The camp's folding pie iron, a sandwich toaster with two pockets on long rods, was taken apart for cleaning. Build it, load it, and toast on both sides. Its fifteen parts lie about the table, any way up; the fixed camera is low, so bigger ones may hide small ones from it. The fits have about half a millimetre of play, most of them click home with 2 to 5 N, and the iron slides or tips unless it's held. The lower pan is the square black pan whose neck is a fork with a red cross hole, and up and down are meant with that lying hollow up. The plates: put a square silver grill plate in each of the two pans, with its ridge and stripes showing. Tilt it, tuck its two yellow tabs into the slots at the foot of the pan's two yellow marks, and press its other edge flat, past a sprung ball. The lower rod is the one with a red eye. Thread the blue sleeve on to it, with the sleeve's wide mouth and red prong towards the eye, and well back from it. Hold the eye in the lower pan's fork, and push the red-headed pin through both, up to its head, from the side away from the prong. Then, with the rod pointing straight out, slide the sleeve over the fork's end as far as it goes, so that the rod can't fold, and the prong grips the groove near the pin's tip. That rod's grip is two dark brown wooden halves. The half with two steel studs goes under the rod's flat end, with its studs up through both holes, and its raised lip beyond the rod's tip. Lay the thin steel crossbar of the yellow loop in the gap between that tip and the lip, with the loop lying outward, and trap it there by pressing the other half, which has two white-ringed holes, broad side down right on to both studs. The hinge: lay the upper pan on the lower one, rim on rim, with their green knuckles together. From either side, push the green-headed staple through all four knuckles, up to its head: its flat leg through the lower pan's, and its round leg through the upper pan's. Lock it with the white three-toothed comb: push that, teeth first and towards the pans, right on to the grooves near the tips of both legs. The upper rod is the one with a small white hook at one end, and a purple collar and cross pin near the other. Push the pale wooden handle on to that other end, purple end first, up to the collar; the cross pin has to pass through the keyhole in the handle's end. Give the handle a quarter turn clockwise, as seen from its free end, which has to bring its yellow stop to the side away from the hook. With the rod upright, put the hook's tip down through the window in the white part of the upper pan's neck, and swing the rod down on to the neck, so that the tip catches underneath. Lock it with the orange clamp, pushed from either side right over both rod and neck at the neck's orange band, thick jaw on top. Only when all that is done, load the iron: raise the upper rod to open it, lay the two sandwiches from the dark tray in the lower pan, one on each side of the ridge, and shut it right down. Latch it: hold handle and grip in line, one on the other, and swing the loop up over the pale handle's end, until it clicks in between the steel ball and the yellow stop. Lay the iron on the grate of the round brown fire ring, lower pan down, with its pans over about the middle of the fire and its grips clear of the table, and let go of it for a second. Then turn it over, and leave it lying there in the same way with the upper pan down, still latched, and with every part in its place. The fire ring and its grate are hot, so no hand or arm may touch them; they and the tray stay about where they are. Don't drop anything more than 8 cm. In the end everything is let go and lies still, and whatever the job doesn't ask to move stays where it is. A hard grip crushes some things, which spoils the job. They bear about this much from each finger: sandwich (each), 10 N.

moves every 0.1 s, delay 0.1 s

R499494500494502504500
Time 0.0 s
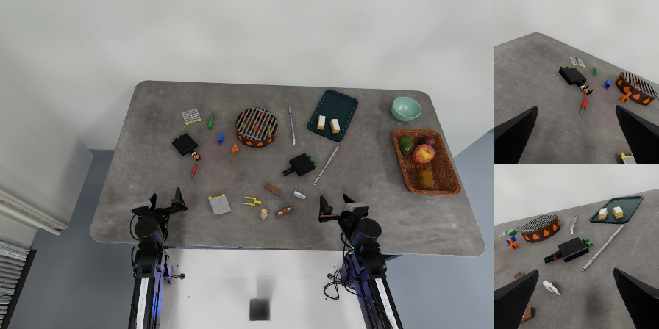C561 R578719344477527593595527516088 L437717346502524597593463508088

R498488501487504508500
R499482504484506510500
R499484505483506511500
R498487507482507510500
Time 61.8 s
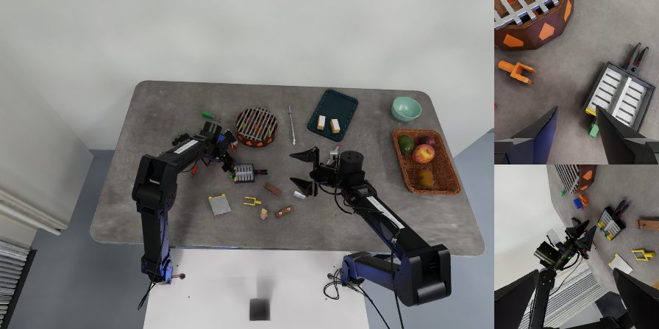C561 R540700360419536547510586451087 L491738389544586525556495418041

L487487532501476500500
L487488531502476500500
L486489532503476499500
L486490532503476499500
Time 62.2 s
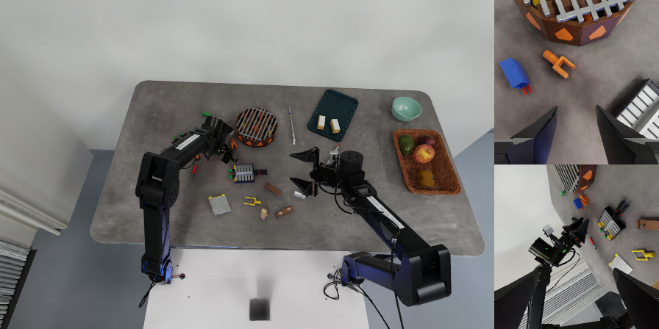C561 R540700360419536547510586451087 L484738398528590534579498439041

L486490532504476499500
L488490529505479498500
L492489524505484497500
L495490522505488496500
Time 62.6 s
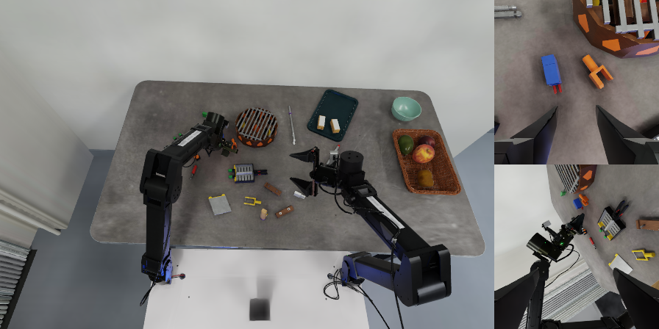C561 R540700360419536547510586451087 L480740405517590539591501458041

L497491521506490496500
L497492520506491497500
L499490520506493497500
L500489520506493496500
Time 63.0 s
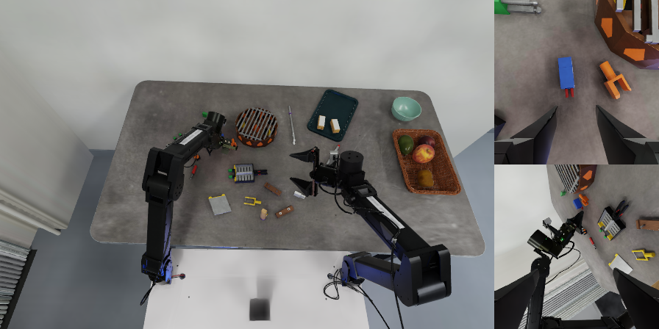C561 R540700360419536547510586451087 L477742408511590541595503469041

L500489519506494496500
L499490518506494496500
L499489517506495496500
L501487515506496496500
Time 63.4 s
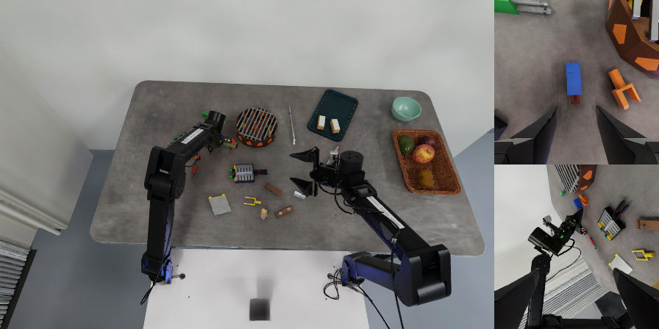C561 R540700360419536547510586451087 L476743410508590543597503474041

L502486514506498496500
L503486513506499496500
L503486513506499496500
L503486513506499496500
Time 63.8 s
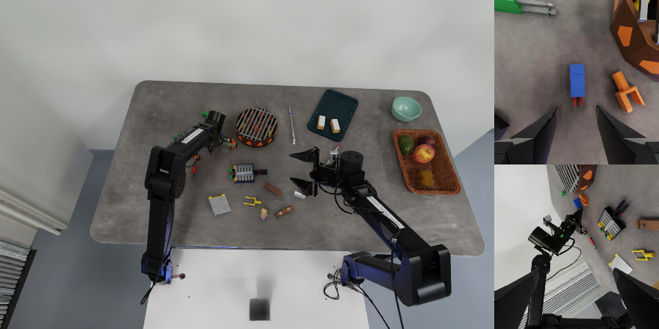C561 R540700360419536547510586451087 L476743411507590544597504476041

L503489509504499496500
L502492505503500497500
L501494503
L501496502
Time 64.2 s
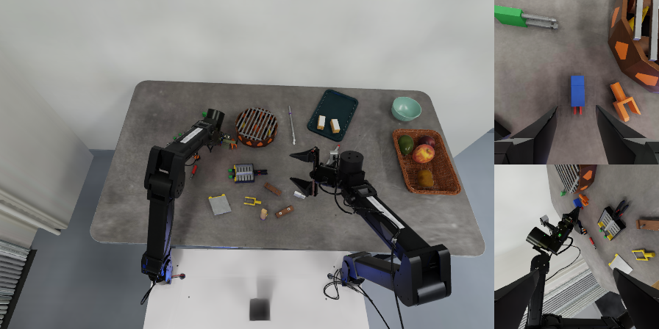C561 R540700360419536547510586451087 L476740413510588547597501477041

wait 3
L501504503
L502508505
L502510506
L501512505
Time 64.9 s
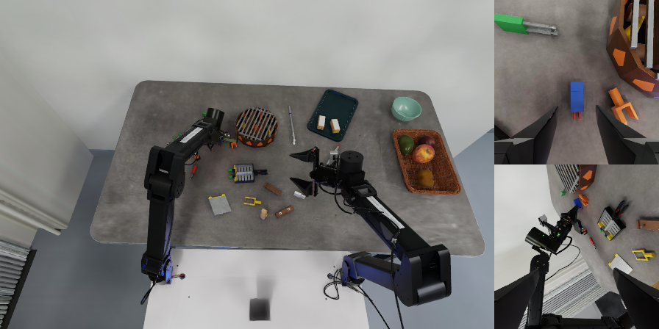C561 R540700360419536547510586451087 L477740415511587548597501477041

L501511505499499500500
L501509504
L501509504
L501510504
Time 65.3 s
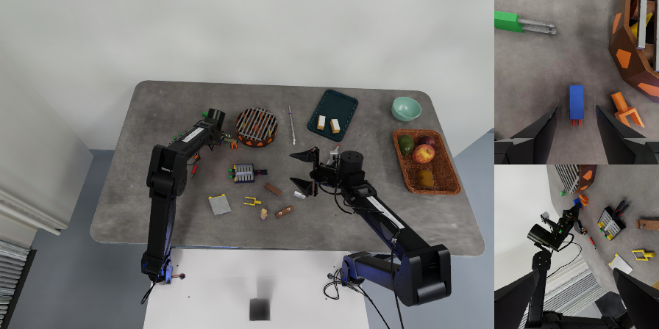C561 R540700360419536547510586451087 L478743416511587548597501477041

L500509503
L499507501500500501460
L499504501500500501460
L499504500500500501472
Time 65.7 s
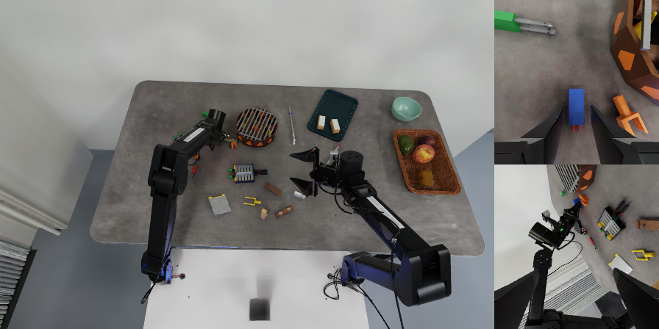C561 R540700360419536547510586451087 L478744417511587548597501477022

L499505500499500501485
L499505500499500501485
L499504499499499501485
L499504498
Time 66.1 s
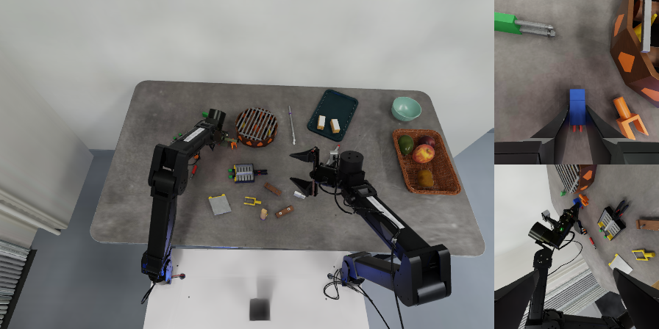C561 R540700360419536547510586451087 L478744418511587549597501478015

L499504499
L499504499
L499503498
L499503498
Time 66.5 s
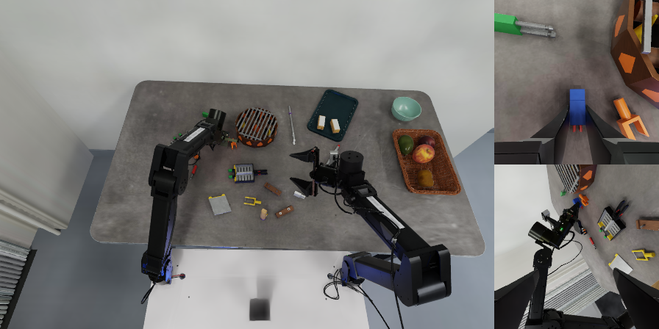C561 R540700360419536547510586451087 L478744418510586549598501478015

L499503498
L499503498
L499503498
L499502498
L499502498
L499502498
L500502499
L500502499
hold
R500503501505496495463 L509490495497505498490
R500505502511493491463 L518479490495509496490
R500504501509493492475 L518481490496508496490
R500503500510492492493 L527479489497511493490
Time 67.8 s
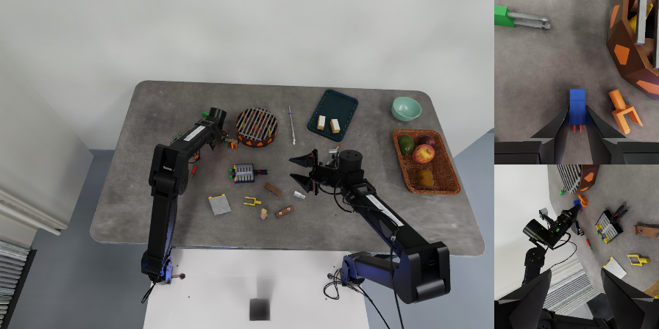C561 R540701361420538545518588457055 L479744415512590543597500475015

R500504501512491491500 L534474488497514491490
R500504500510492493500 L530474491498512491490
R499504501510492492500 L531475490499513491490
R499504501512490491500 L533476487498514490490
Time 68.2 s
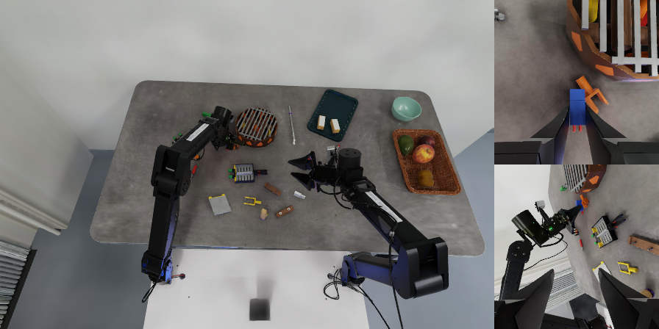C561 R540703361419541543530590469051 L488742409522592532593490463015

R500503501510492493500 L529477491499512491490
R500504500511491493500 L531479488498513490490
R499504501513489492500 L533483484497514489490
R499503500510491494500 L528485487498512490490
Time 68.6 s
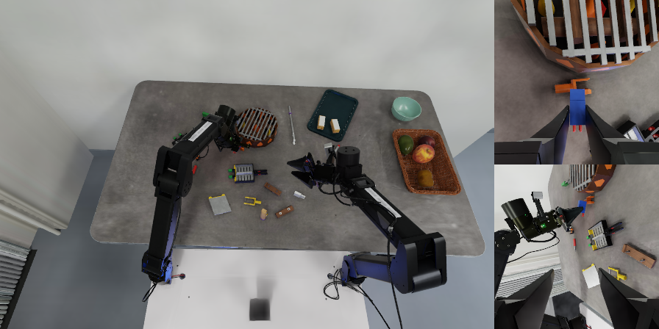C561 R540704362419543539541590485051 L496739402534592521586480453015

R500503500511491493500 L530486485498513489490
R500504500513490492500 L531485483497514488490
R500503501510491494500 L527486487498511490490
R500503500511490494500 L529485484498512489490
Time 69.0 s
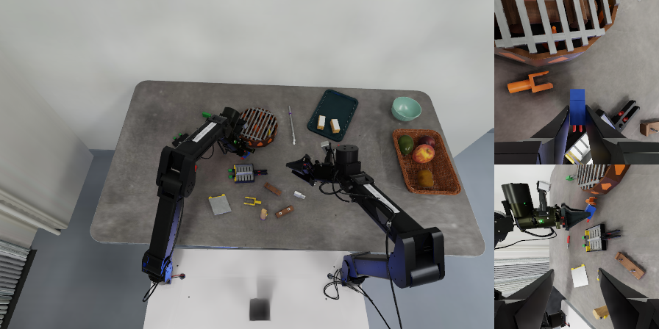C561 R540706362419545536549587502051 L505738395544589508576467444015

R499503500513489493500 L531484481497513487490
R499502500510491495500 L526484486498511488490
R500503500511490495500 L527483483498511487490
R500504500513488494500 L529481480497513486490
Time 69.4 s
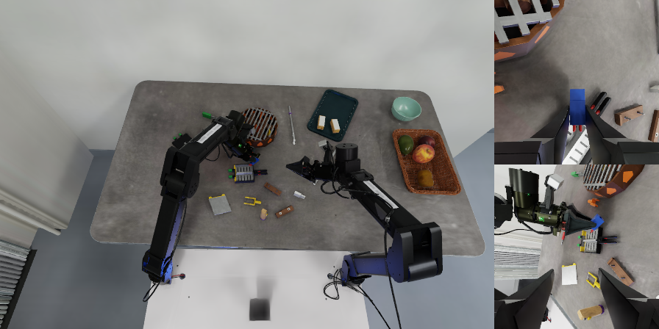C561 R540707363418547533555581520051 L513738386554584494564455438015

R499503500510491495500 L525482484498511488490
R499502500511490495500 L526481481497511487490
R500503500513488494500 L527478478496512485490
R500503499510490496500 L523479483497509486490
